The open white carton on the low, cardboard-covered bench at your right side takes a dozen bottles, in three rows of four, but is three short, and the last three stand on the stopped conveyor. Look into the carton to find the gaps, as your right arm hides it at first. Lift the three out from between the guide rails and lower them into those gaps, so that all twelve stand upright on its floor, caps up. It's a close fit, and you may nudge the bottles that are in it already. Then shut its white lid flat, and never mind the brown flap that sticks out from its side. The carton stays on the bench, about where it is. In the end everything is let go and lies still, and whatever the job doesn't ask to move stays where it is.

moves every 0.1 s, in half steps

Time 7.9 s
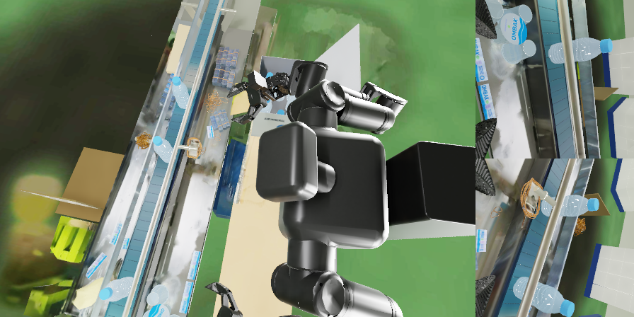C570 R487720376417555491483491598095e619685353 L465730211425559531539501592095e596691202

R500498502503494497460
R501494504507490492460
R503486512514480487464e493466590
R501476514519470484480e486450616
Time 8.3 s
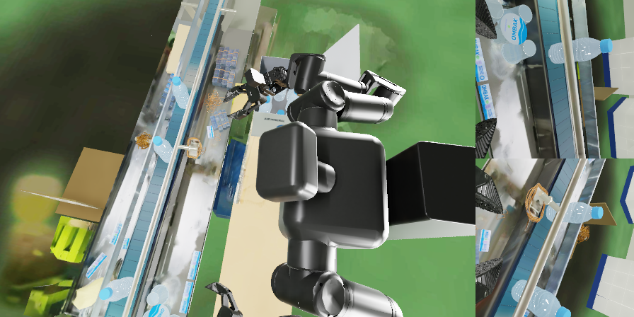C570 R487718377422561485472487595057e617682363 L465730211425559531539501592095e596691202

R505480523526462476494
R503476524527460474500
R498474527529458475500
R491472526529456475500
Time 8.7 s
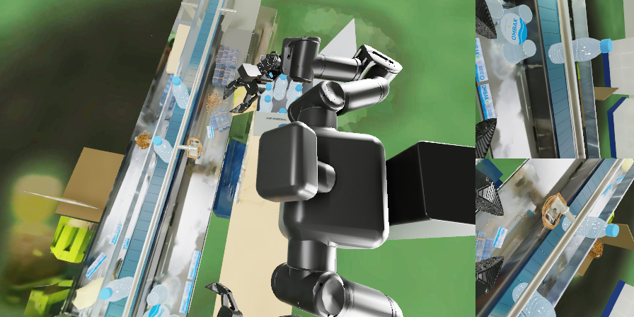C570 R490716380436574478451482585054e613674379 L465730211425559531539501592095e596691202

R500500500500500500500
R500500500500500500500
R522506487496488489500
R498494511507492496500
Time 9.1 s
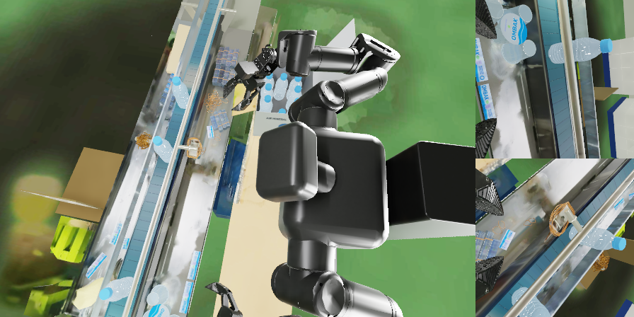C570 R490715380440576477446482582054e610670386 L465730211425559531539501592095e596691202

hold
hold
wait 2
R498494502503496497500
R499488504505492495500
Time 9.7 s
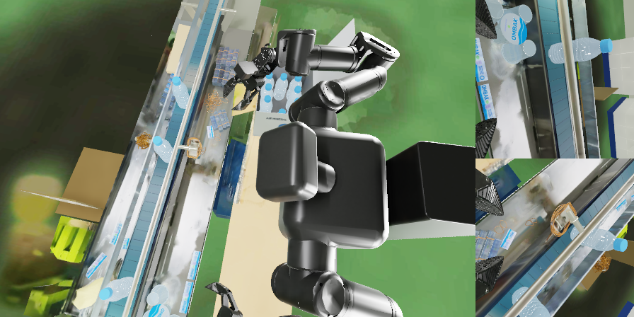C570 R490715381441578477444481580054e609668388 L465730211425559531539501592095e596691202

R497478507510482490500
R499470513515476484500
R492460518521468481500
R486458519524464478500
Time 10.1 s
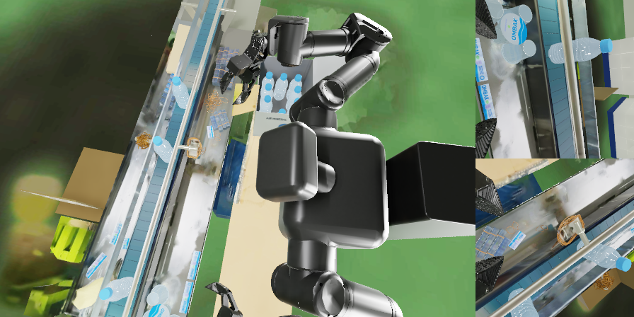C570 R490708383456587476427481566054e599660399 L465730211425559531539501592095e596691202

R471462525526462478500
R463466526524462478500
R434482535522464477500
R409498542522464479500
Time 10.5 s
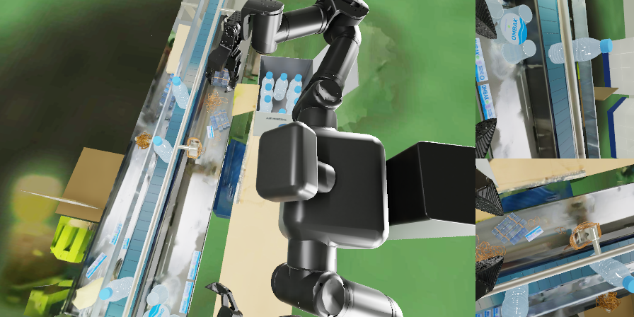C570 R480702391476596484410484541054e577649412 L465730211425559531539501592095e596691202

R391512544518468480500
R383520548514472481500
R380524549515474483500
R381526548517474482500
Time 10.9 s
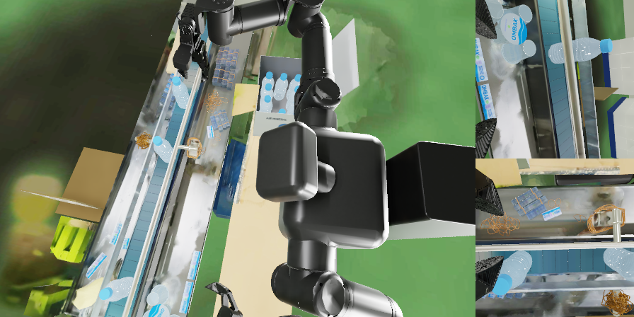C570 R456705402490599493402492519054e547645415 L465730211425559531539501592095e596691202

R396522541513476483500
R407518534511482485500
R435514528508488490500
R456510516505492493500
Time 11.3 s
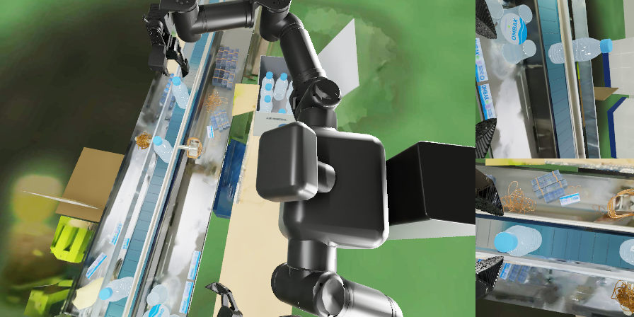C570 R439708409499600499400499506054e527644411 L465730211425559531539501592095e596691202

R482506510
R496502501
hold
R502502502
R502502502
R502502502
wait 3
R500512502
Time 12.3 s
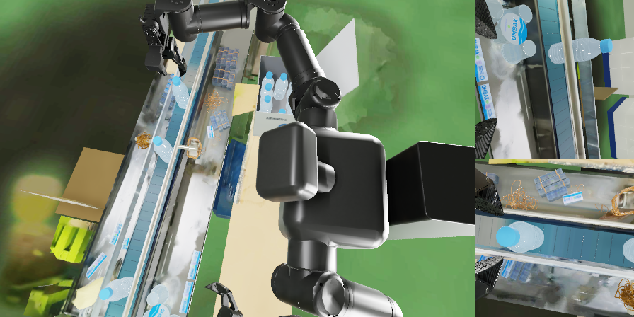C570 R438709409501600500400501506054e524644409 L465730211425559531539501592095e596691202

R500526502
R501544504
R501554506
R503548505
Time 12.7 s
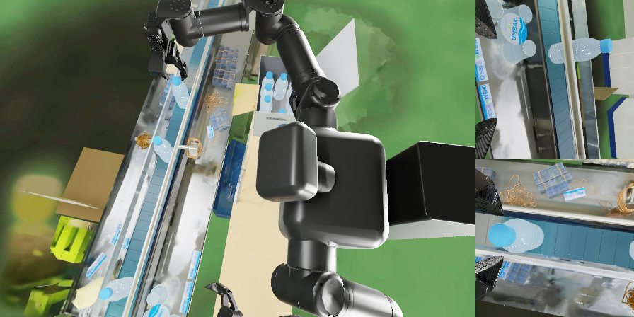C570 R438717411500600500400500506054e523646409 L465730211425559531539501592095e596691202

R502538502
R500520500
R502508498
R500500498
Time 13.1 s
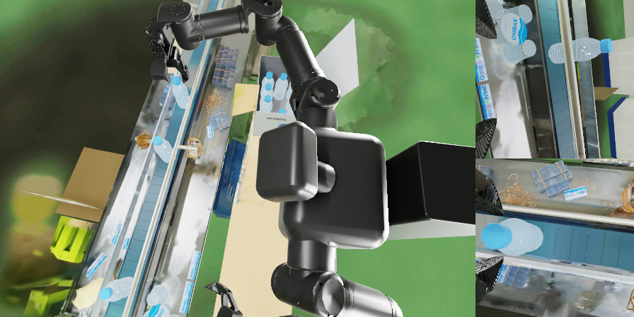C570 R438720411501600500400501506054e523647409 L465730211425559531539501592095e596691202

hold
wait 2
R498500500500500502460
R500500500500500502460
R500500502500500500460
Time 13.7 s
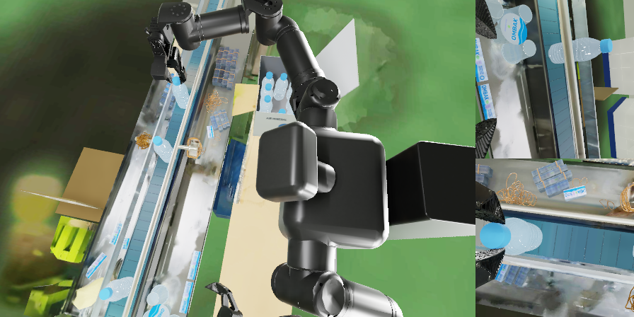C570 R438720410500600500400500505032e524647410 L465730211425559531539501592095e596691202

R500500502500500500468
R500500500500500500468
R500500500500500500468
R500482500
R500464500
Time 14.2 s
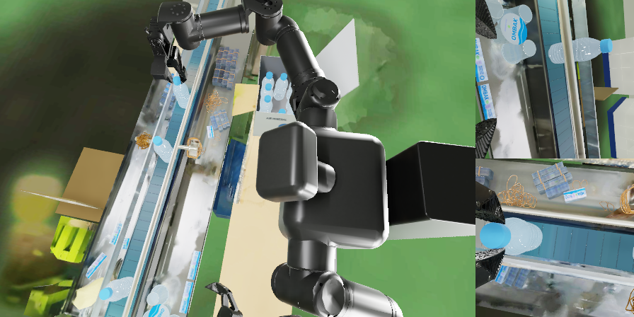C570 R439719411502600500400502505032e524646409 L465730211425559531539501592095e596691202

R496422501
R494388499
R489358498
R492346500
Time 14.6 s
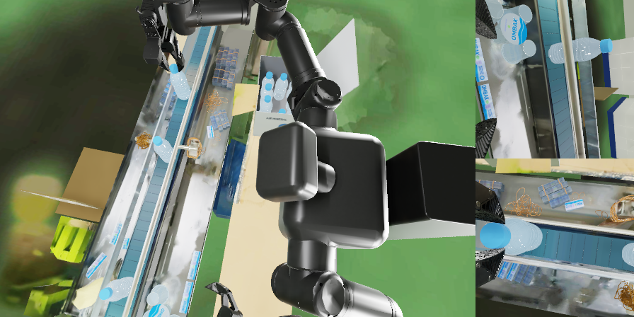C570 R440698411503600500400503506032e526642410 L465730211425559531539501592095e596691202

R545394492501504506490
R601448486501510506490e606486534
R640496494500514502490e635510536
R643510498501518504490
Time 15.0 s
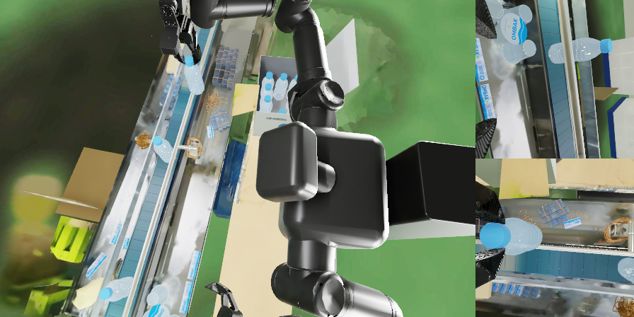C570 R460690409501600501401501514032e543640414 L465730211425559531539501592095e596691202

R637534501498526502490
R633554508498532502490
R635546520500534502490
R641532527498534500490
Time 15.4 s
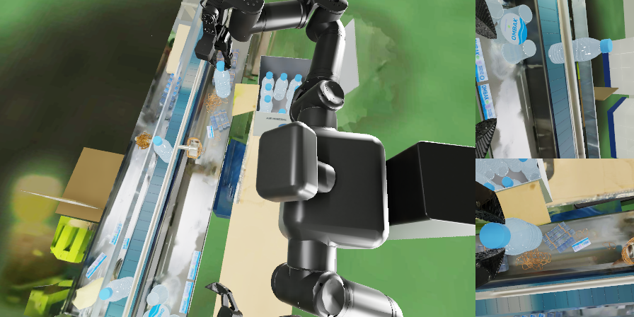C570 R488699411500600500407500536032e570649414 L465730211425559531539501592095e596691202

R643514537498534500490
R644506542500534500490
R646502542500534500490
R646500542500532500490
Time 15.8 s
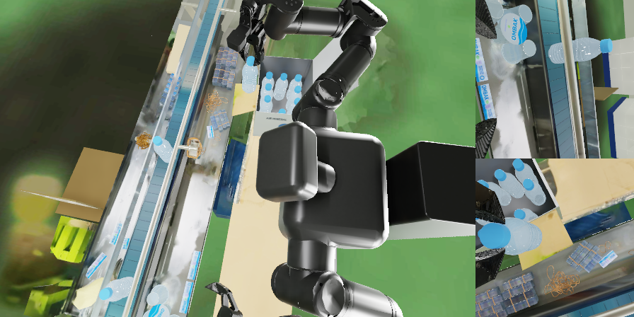C570 R517700419500600500417500556032e597651402 L465730211425559531539501592095e596691202

R645500544500534500490e617480405
R644500542500536500490e603470400
R636500542502532498490
R621500537502528500490
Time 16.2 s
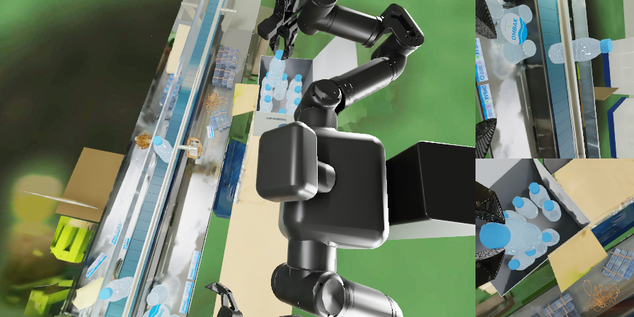C570 R544701427500600499431501573032e615648385 L465730211425559531539501592095e596691202

R586498527502520502490e542466438
R557498518500516502490e525452456
R533496509502508498490
R513496505
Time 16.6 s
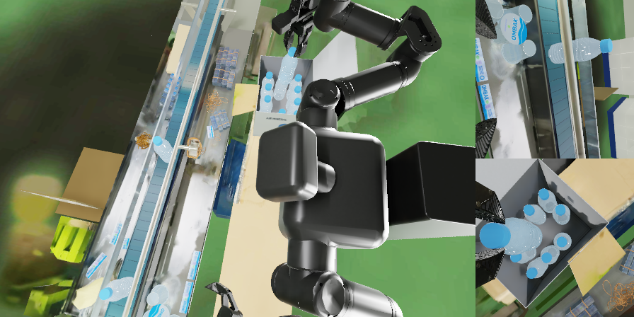C570 R554701430500600500438500579032e620643376 L465730211425559531539501592095e596691202

hold
hold
hold
hold
hold
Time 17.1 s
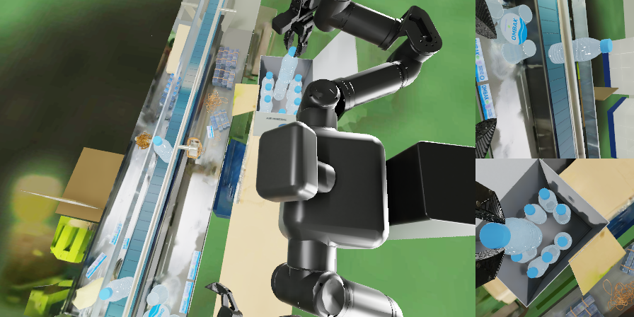C570 R554700430500600500438500579032e620643376 L465730211425559531539501592095e596691202

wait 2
R503514512
R507528523498498498490
R513556532e492474512
R514576538498498498490e489472515
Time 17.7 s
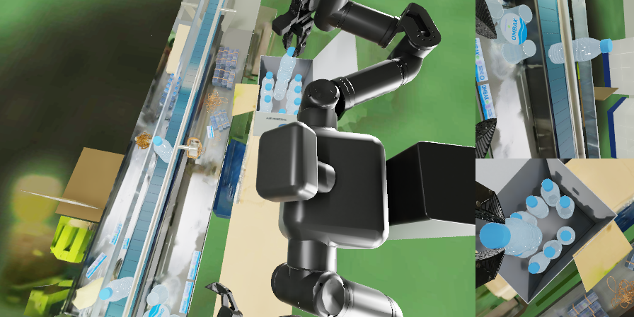C570 R555708436499600501437499577032e620642378 L465730211425559531539501592095e596691202

R520590518497498495490
R509598504
R501596494
R501590494
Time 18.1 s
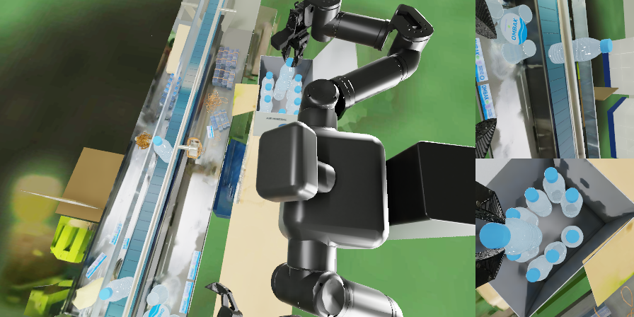C570 R557727438501600500436500577032e618643380 L465730211425559531539501592095e596691202

R501586496
R501586496
R499586496
R499586496
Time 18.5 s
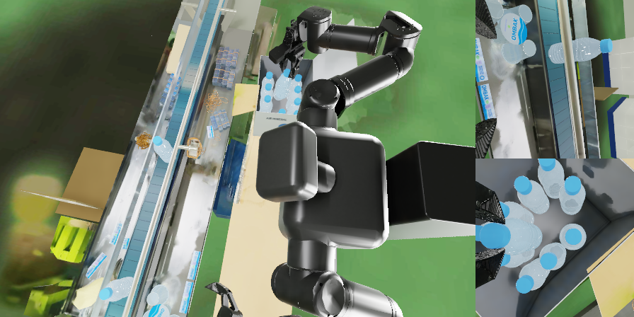C570 R557744438500600500436500577032e616647383 L465730211425559531539501592095e596691202

R499584496
R499584496
R499584496
R499582496
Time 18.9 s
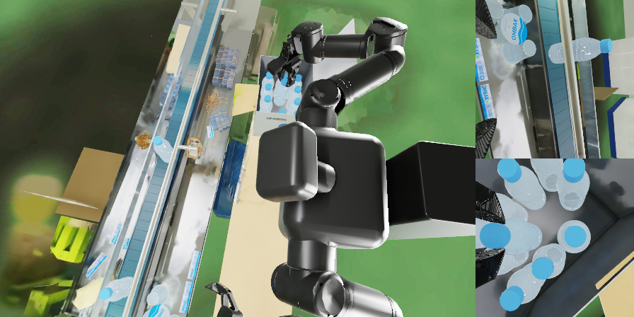C570 R557761438500600500436500577032e613652387 L465730211425559531539501592095e596691202

R497562497
R497542497
R496528499
R498524498
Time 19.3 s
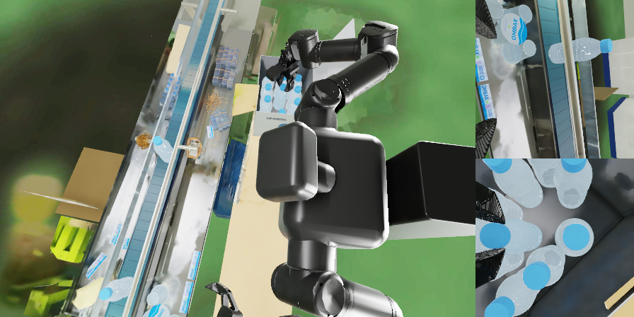C570 R557769437501600500436501577032e611656390 L465730211425559531539501592095e596691202

R498514498
R498504498
R498504498
R498504498
R498504498
R498504498
R500504498
R500504498
R500504498500500500514
R500504498500500500507
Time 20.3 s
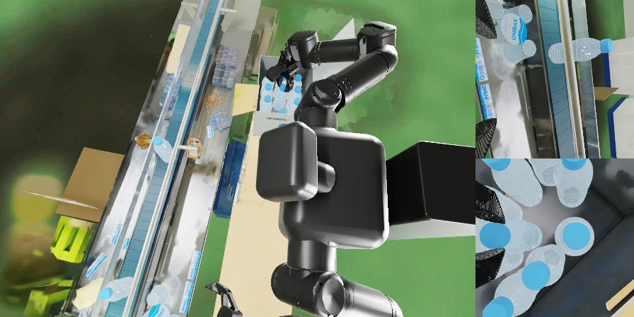C570 R557770438501600500436500577036e610656390 L465730211425559531539501592095e596691202

R500504498498500500505
hold
hold
hold
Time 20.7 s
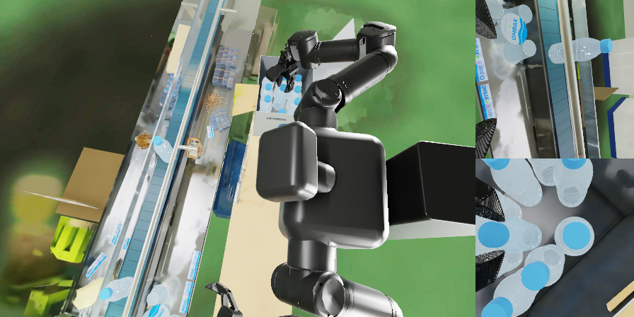C570 R557770438500600500436501577039e610656390 L465730211425559531539501592095e596691202

R500482498
R500464498
R500426502
R505400503
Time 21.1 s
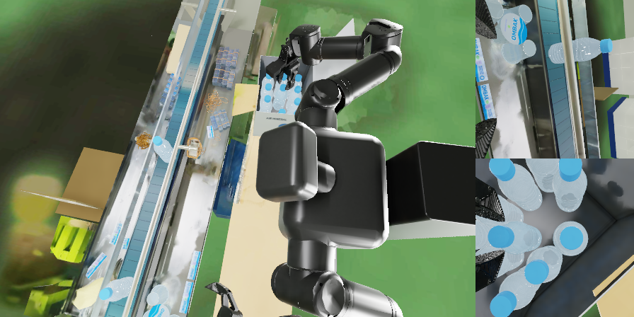C570 R556760437501600498436502577039e613653388 L465730211425559531539501592095e596691202

R501374506
R501360504
R474366495504480501500
R452378484504460501500
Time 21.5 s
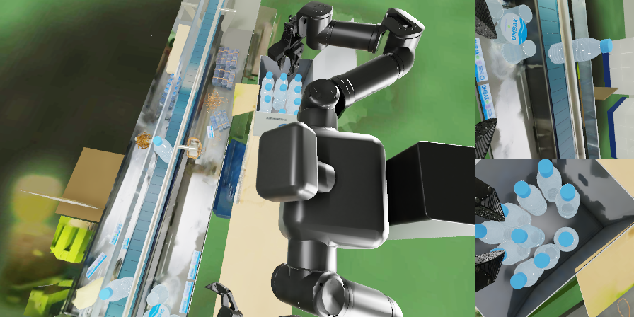C570 R553733435500600498429501570039e616645383 L465730211425559531539501592095e596691202

R435388473502450500500
R429396474502448500500
R415406465502446502500
R407412457502446502500
